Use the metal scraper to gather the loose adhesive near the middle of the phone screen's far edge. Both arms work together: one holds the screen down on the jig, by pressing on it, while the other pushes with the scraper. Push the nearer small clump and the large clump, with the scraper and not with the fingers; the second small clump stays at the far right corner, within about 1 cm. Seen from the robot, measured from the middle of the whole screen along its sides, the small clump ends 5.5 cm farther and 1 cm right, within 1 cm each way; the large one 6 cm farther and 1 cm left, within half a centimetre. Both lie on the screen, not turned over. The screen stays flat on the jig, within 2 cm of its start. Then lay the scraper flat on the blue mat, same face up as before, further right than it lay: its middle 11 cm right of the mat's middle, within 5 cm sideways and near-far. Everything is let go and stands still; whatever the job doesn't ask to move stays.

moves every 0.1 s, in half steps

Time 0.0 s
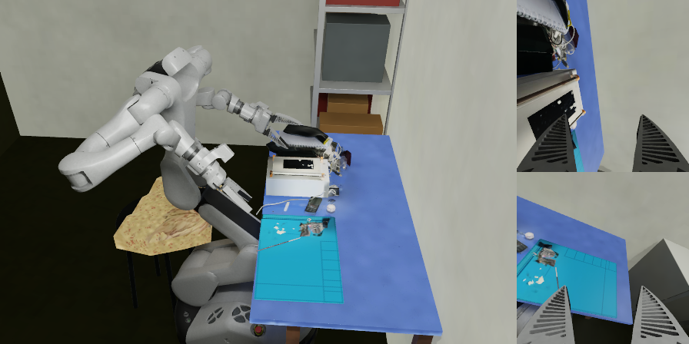C534 R499754571574564477503463407119e373718559 L541762703590532470530405490119e381724738

R507522508505496502493 L496512499501502504487
R512542515508492504493 L493524498503506508487
R521568522513486506479 L490540495505510513468e523504570
R526586531517482507483e479510520 L487548492508512516476e532504586
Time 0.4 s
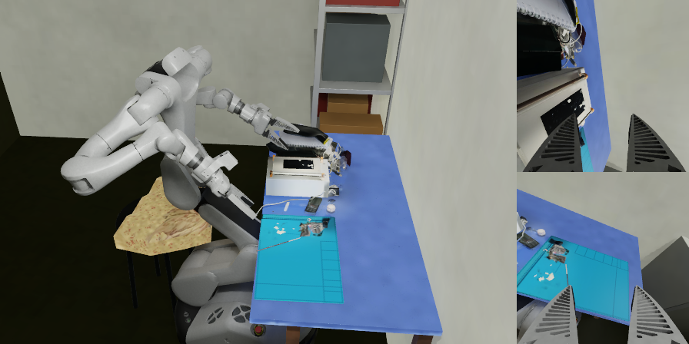C534 R503765575573567487511470405097e372722561 L539768703586539467537408486084e383725745

R530596532520480508474e478492510 L483558493509514520460
R522614545523478511483 L480564492510514522471
R525610540523478511474 L485560493509514518461
R528608539522478509483 L487552492508514516478e539518544
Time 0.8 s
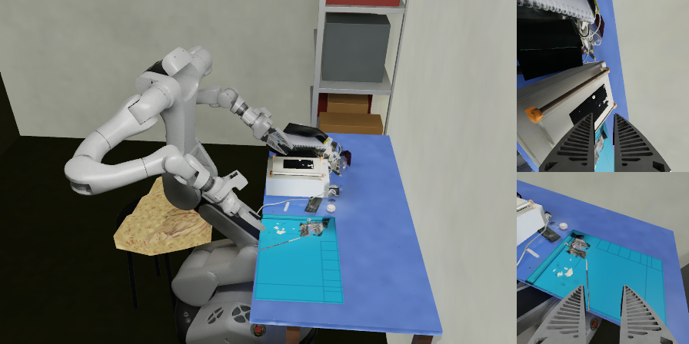C534 R509787585568572510528487405060e372720560 L535781703576553463548415476027e390728755

R531604534520478508475 L489542493507512514476
R534596530517480507485 L492534496504508511488
R534576520510486503487 L495524498503504508485
R537558508504492499500e549516483 L495518498503504508493
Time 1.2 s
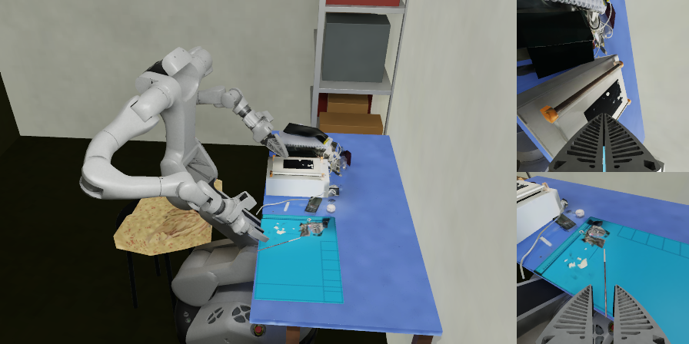C534 R511809593561574527540501408034e381718554 L533787702569560461553420471000e395730761

R532536506e527542503 L499510498e519496529
R540510499498500494500 Le514490529
R525502498
R516494490e502516506
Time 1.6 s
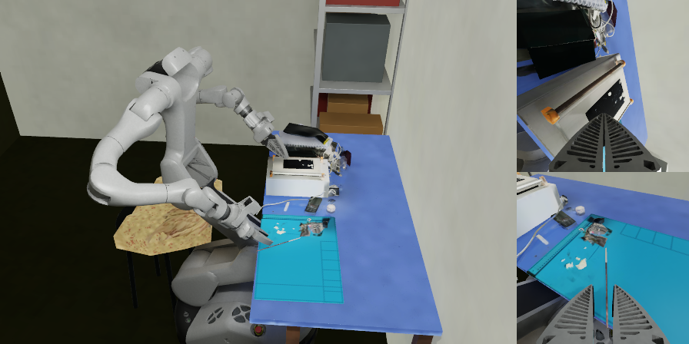C534 R516813594562573528541500409033e384723555 L533788702568561461553421470000e398729764

R506498494e496512508
R503498497
hold
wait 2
R501510497499500498488
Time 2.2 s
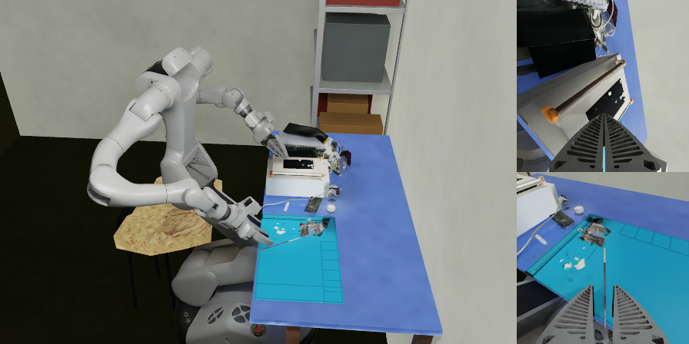C534 R516813593562573527540500409030e384725556 L533788702568561460554421470000e398729764

R501524496500500500488
R498530501501500502489
R505520496499500498495e495536523
R506512498e492534526
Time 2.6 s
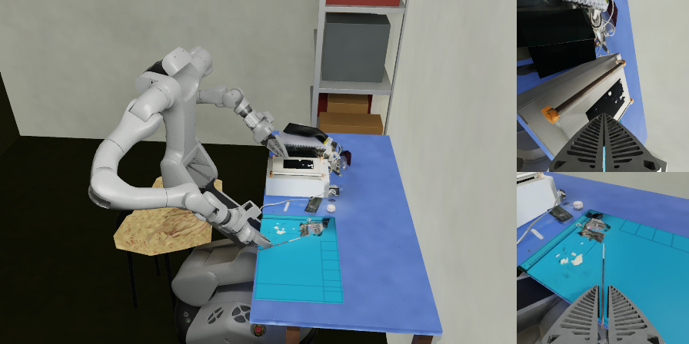C534 R517818593562573527541499409015e384728558 L533788702568561460554421470000e398729764

R498512501
R498510501
R496510501
R499506503
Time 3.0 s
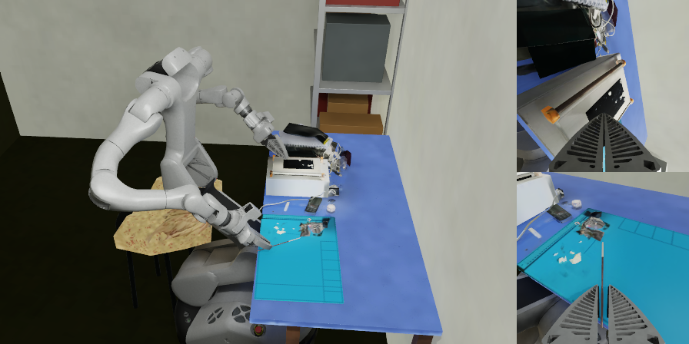C534 R517819593563573527541499409015e383730560 L533788702568561460554421470000e398729764

R499506503e498514511
R499504503e498514511
hold
hold
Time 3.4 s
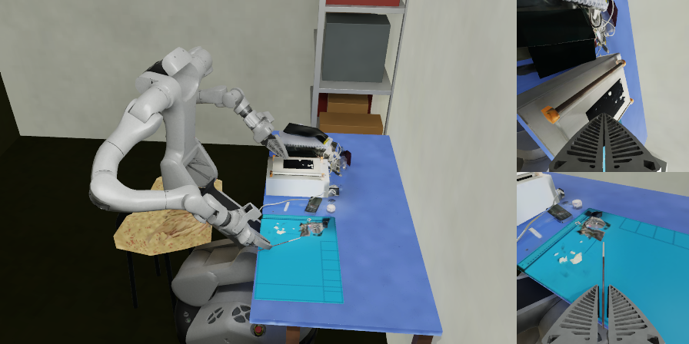C534 R517820593563573527541499409015e383732561 L533788702568561460554421470000e398729764

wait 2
R498502501
R498504501
R498504501501500502486
R498504501501500502486
hold
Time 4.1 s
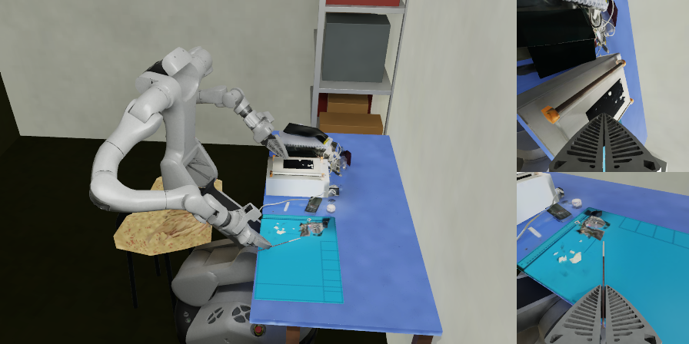C534 R516820593562573527541499409004e383732561 L533788702568561460554421470000e398729764

hold
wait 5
R499484504500498500497
R503468508500496500497
R510440516497486503497
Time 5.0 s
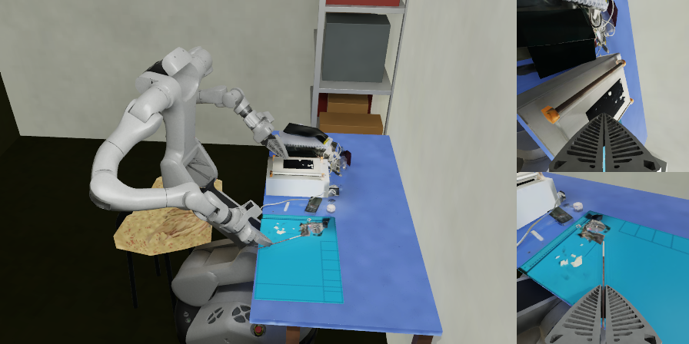C534 R517816594561574529543500410004e385731559 L533788702568561460554421470000e398729764

R511422526495480504497
R542406534490474501497e581494465 Le507488519
R552410552489468504497e617510470 Le508486523
R581404556490466501497
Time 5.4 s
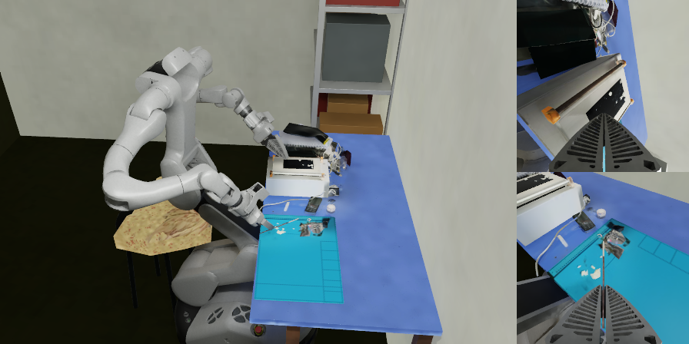C534 R520804604549579536560500420004e401730554 L533788702568562460554421470000e399728766

R600404556489466498497
R608404560487466498497e683496495
R612400565489464498497e689472502
R612398567488464496497e685448509 L497506499e507486519
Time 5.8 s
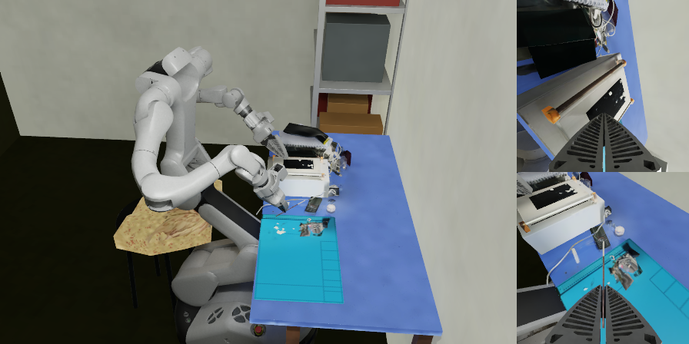C534 R534793618535584542577499437004e432729554 L533788702568561460554421470000e399728767

R610398567488464496497e674428518 L498516501e504484518
R604404567489466498497 L496522506
R598408569489466498497 L497518510
R589418579489462500497 L498514507
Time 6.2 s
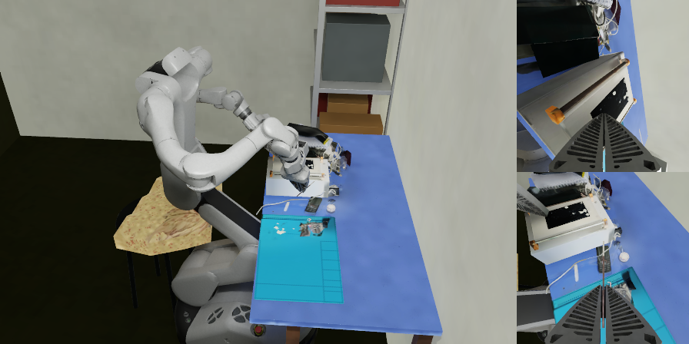C534 R551780632522588542591498458004e462715561 L532791702568561460554421471000e399726769

R584426587490462501497 L498510505
R565454596490460501497 L498508505
R547478604490458501497 L496508506
R525500595492466501497e564448586 L496508506
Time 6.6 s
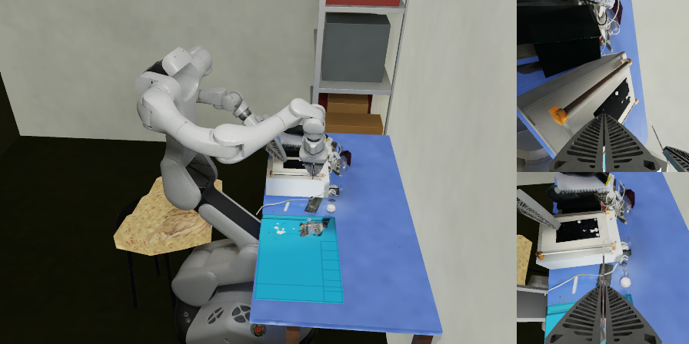C534 R561775650507591540599499483004e482703577 L532792702568561460554421471000e399725769

R512508583492472501497e545458575 L498510505
R510506554496480499497 L499508504
R504508537498486501497 L499504503
R503510514 L499504503
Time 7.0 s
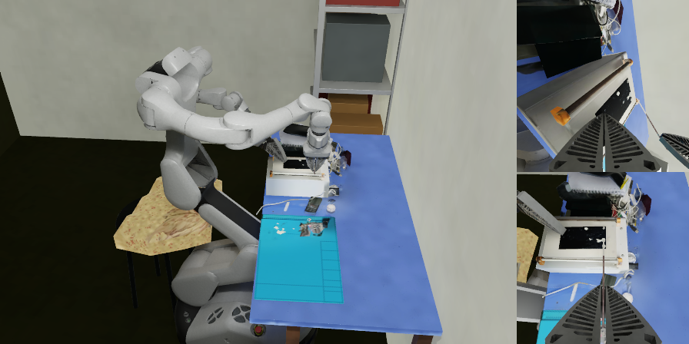C534 R562777660502593538600500495004e487698587 L532793703568561460554421471000e398725769

R500502506e504488505 L499504503e503492508
Re501488497 L499504503e503492508
R503494501 L499504504
L499504504
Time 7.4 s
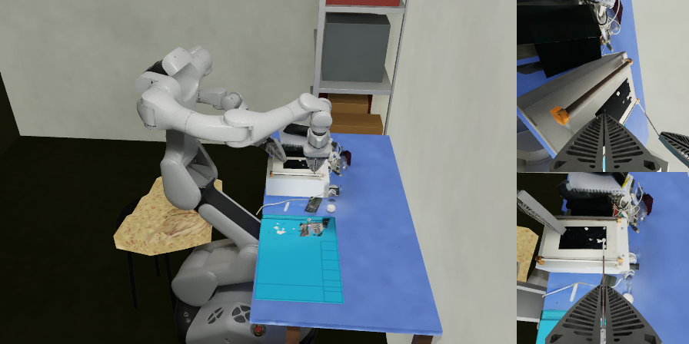C534 R562777661502593537600500496004e488696587 L532793703568561460553421470000e399725769

L499504504
L499502504
L499502504
L499504504
L499502503
L499502503
L499502504
L499502504
Re502470493 L499502503
Re505442490 L499502503
R513488495e504424494 L499502503
R509492497e504420501 L499502503
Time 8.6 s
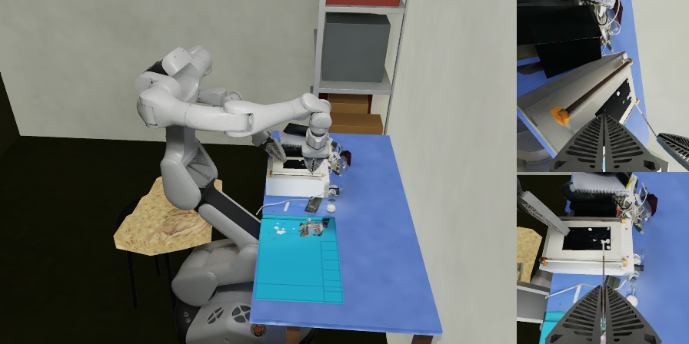C534 R559779662499592538600502497004e488688586 L532793703568561460553421470000e399725769

R517490494e502414506 L499502503
R526488489497504492497e501424508 L499502503
R526490484497504492497 L499502503
R516498486 L499502503
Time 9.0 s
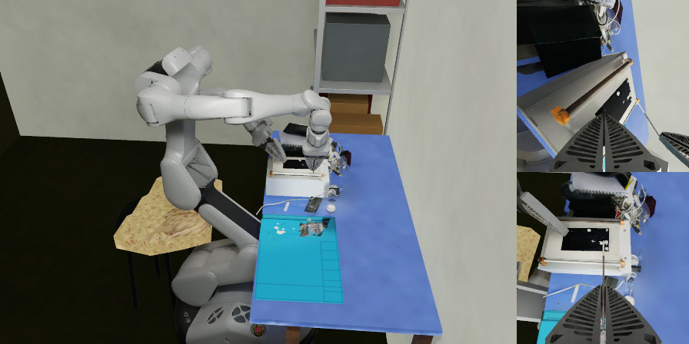C534 R561777662501593537600500498004e489680587 L532793703568561460553421470000e399725769

R509502488 L499502503
R506500494 L499502503
L499502503
L501502502
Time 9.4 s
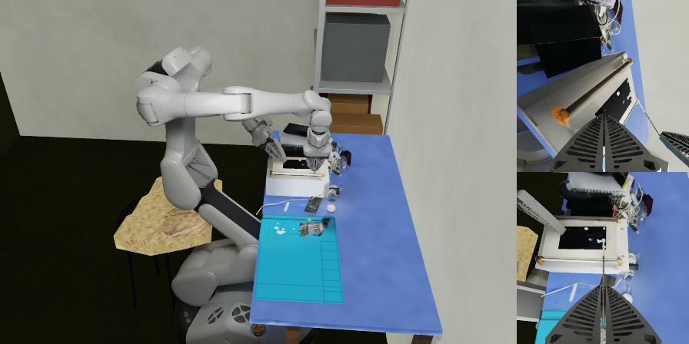C534 R562777661502593537600499496004e489678587 L532793703568561460553421470000e399725769

L501502502
L499502503
L499504503
L501502502
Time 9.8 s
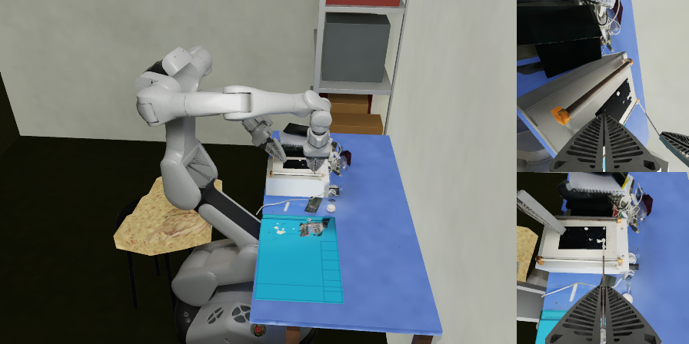C534 R562777661502593537600499496004e488677587 L532793703568561460553421470000e399725769

L501502502
L499502503
L499504503
R499506498 L499502503
R499510496503502501497 L499502503
R499512496 L499502503
R495514498 L501502502
R496512499 L501502502
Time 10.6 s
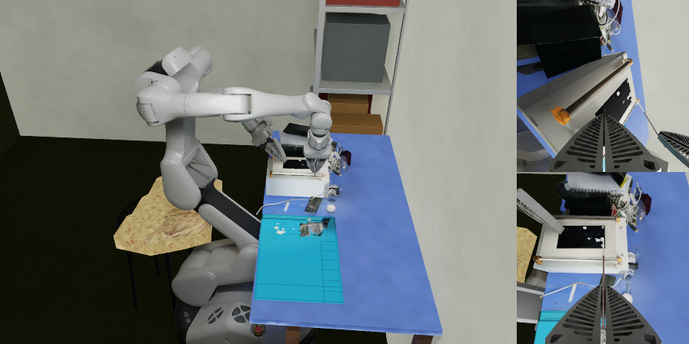C534 R563778660503592538600499495004e488678587 L532793703568561460553421470000e399725769

R496512499 L499502503
R496510499 L499504503
R496508499 L499502503
R498506501 L499502503
R497506499 L499502503
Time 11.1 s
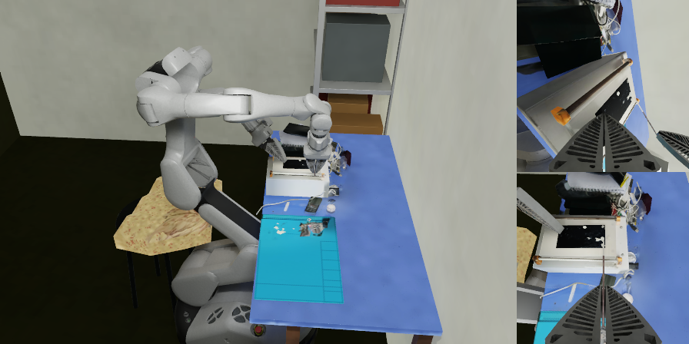C534 R563779660503592538600499495004e488679586 L532793703568561460553421470000e399725769

R496506499 L501502502
R496506499 L501502502
R496504499 L499502503
L499502503
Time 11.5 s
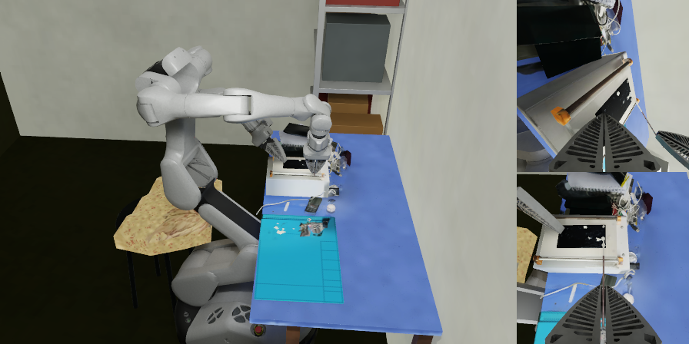C534 R562779660502592538600500495004e488679586 L532793703568561460553421470000e399725769

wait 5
R499502498
R499504498
R500504500
R499504503
R499504504
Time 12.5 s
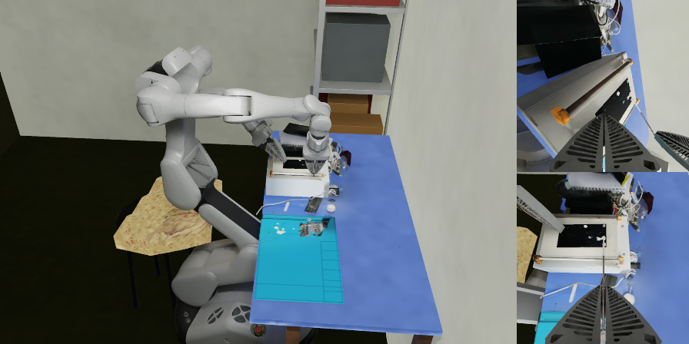C534 R562780660502592538600500495004e488679586 L532793703568561460553421470000e399725769

R498502507500502500497
R499502509
R498500513
R498500518500502500497
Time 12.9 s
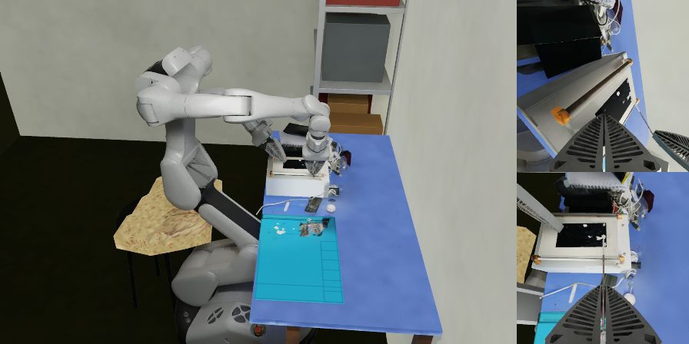C534 R562781661503593537600500494004e489679587 L532793703568561460553421470000e399725769

R500498519
R499496522
R500494523
R499494522
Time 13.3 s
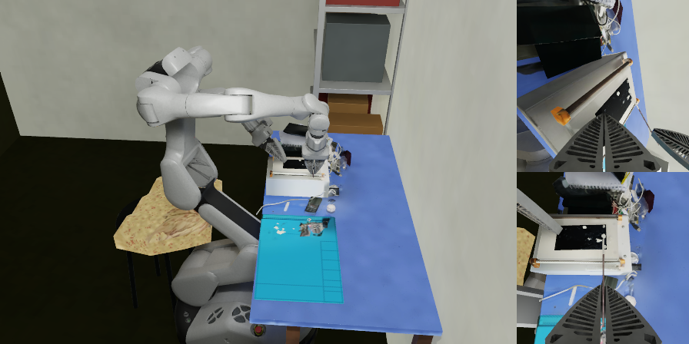C534 R562782663503593537600500494004e489680589 L532793703568561460553421470000e399725769

R501496521
R502496516
R500494513
R500494511
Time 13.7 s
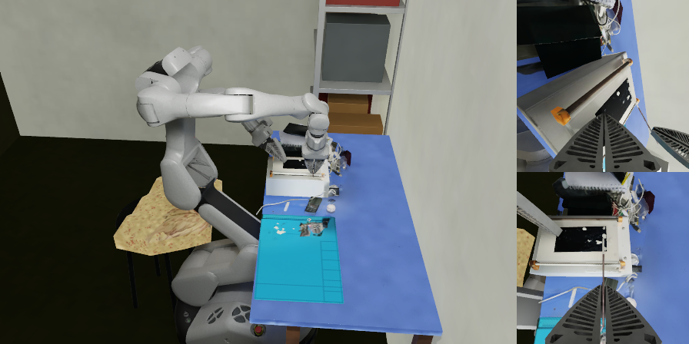C534 R562782664503593537600499494004e489680589 L532793703568561460553421470000e399725769

R500494511
R500494511
R500494511
R500496506
R501496504
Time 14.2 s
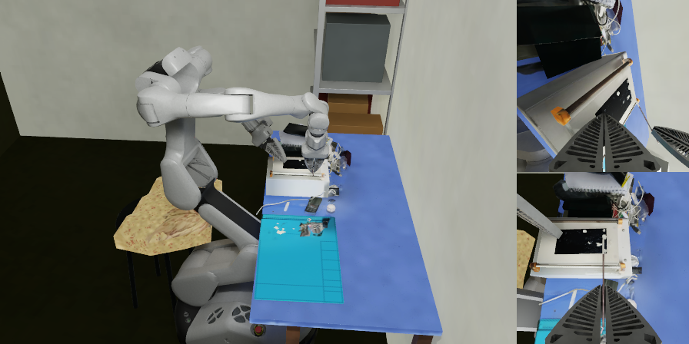C534 R562782665503593537600500494004e489680590 L532793703568561460553421470000e399725769

R501498502
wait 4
R498494501500502500497
R496490499
R480490505502512499497
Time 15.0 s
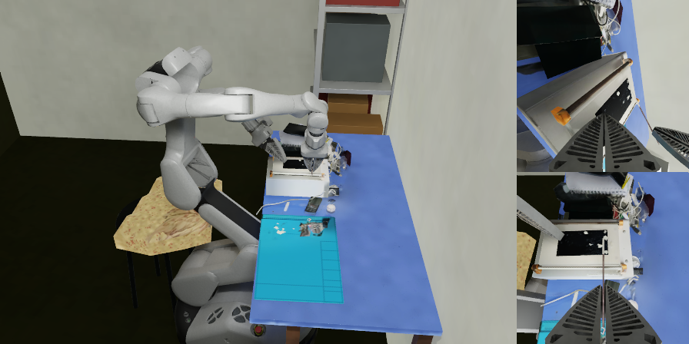C534 R560781666503592538600500491004e489679588 L532793703568561460553421470000e399725769

R466490512506520498497
R451498513506526498497
R450504513505530496497
R443508514504530499497
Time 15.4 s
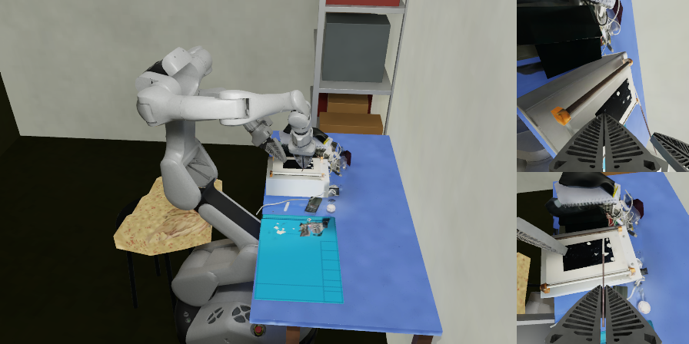C534 R552780671514590541596498472004e486678580 L532793703568561460553421470000e399724769

R440514515504530499497
R440516517506530498497
R438516517506528500497
R441514519506528500497
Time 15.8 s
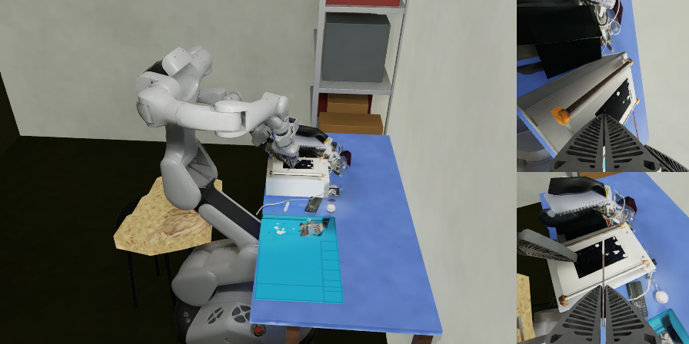C534 R540782674524588541587499451004e482684574 L532793703568561460553421470000e399724769

R445512524508528497497
R455514524508522497497
R461516522506518498497
R470520517502514499497
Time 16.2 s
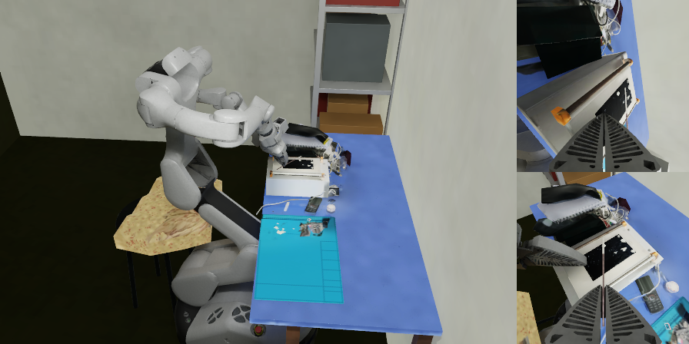C534 R532784678532586540579499438004e480690571 L532793703568561460553421470000e399724769

R473524514503508501497
R484520508
R492518501
R499512498
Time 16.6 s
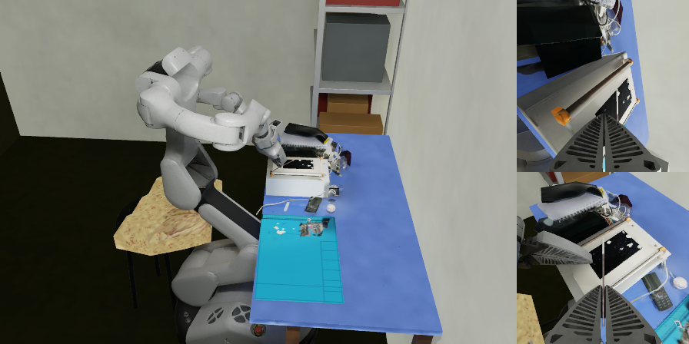C534 R529786680533586540577500436004e480692571 L532793703568561460553421470000e399724769

R501508497
R503506497
R503506497
R501506497
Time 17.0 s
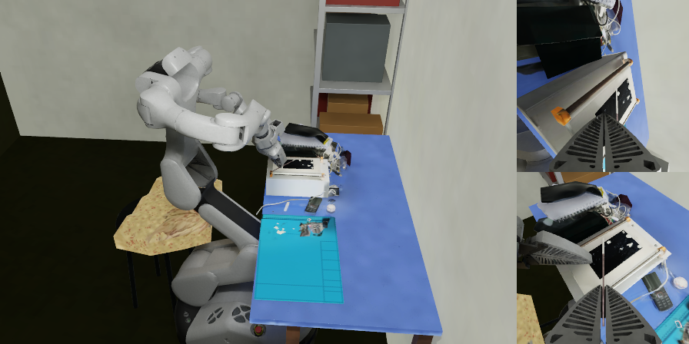C534 R529787680533586540577500436004e480693571 L532793703568561460553421470000e399724769

R501506496
R501504497
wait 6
R501500497
R504500492
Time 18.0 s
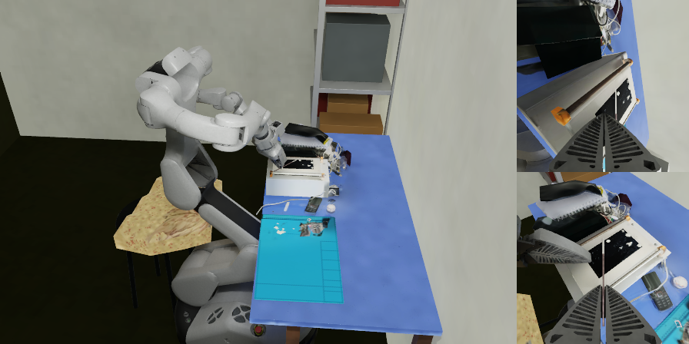C534 R529787679533586540577500436004e480693571 L532793703568561460553421470000e399724769

R509500488
R514502485
R519502481
R521502480
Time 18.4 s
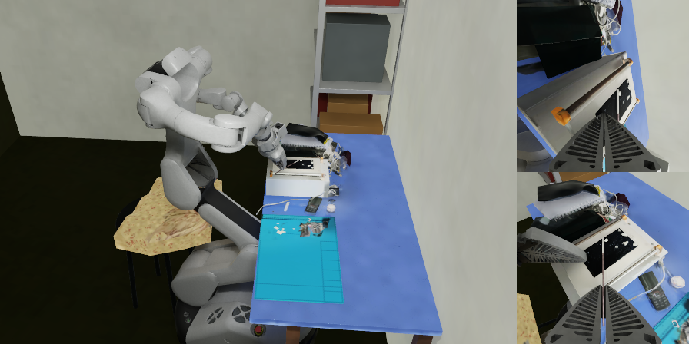C534 R532788677532586540577501436004e479693570 L532793703568561460553421470000e399724769

R524500477
R526498476
R526498476
R526498476
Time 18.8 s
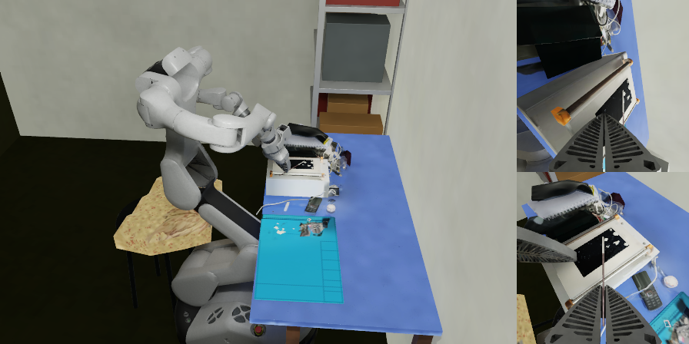C534 R536788674532586540577501436004e478692568 L532793703568561460553421470000e399724769

R526498476
R526498476
R521498482
R516498486
